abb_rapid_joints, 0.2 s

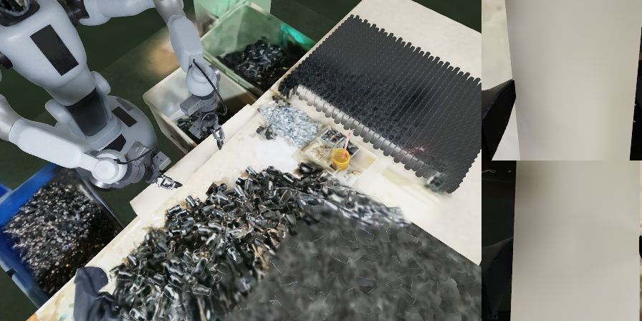R joints -129 -77 69 58 78 -6 -49, 667 -10 43, 17 47 -87, 98 -2 19, 78. L joints 137 61 -99 -60 -29 20 67, 672 190 47, 20 -14 -97, -98 3 -21, 78. Camera 1152 -195 1095, -30 34 -89, 75 66 0
T_ROB_R: MoveAbsJ [-129.1,-76.7,69.3,57.8,78.3,-6.1,-49.2], vmax, fine, tool0;
T_ROB_R: g_MoveTo 78.4;
T_ROB_L: MoveAbsJ [137.5,60.5,-99.0,-60.3,-28.8,20.2,67.0], vmax, fine, tool0;
T_ROB_L: g_MoveTo 78.2;

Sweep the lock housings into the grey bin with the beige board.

T_ROB_R: MoveAbsJ [-134.3,-78.1,72.5,48.3,74.9,-4.4,-55.4], vmax, fine, tool0;
T_ROB_R: g_MoveTo 37.4;
T_ROB_L: MoveAbsJ [138.9,63.6,-99.0,-55.0,-29.4,20.3,68.2], vmax, fine, tool0;
T_ROB_L: g_MoveTo 36.8;
